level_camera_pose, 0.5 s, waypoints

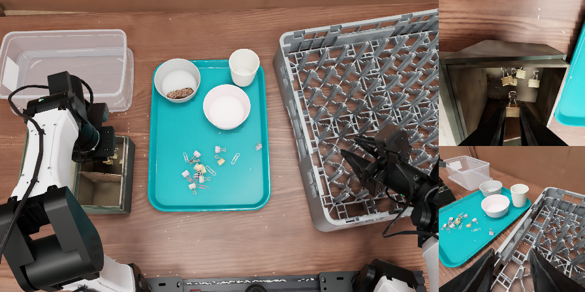R 260 702 219, -62 40 67, 74 1 67, 39. L -278 806 236, 0 100 -1, 100 0 7, 16. Camera 906, -1 95 30, 100 1 0
R565676305438540567574501567039 L431701309500600499600500507016

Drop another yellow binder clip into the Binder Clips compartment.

R565675305438540567574501568040 L431702309500600498600500507035
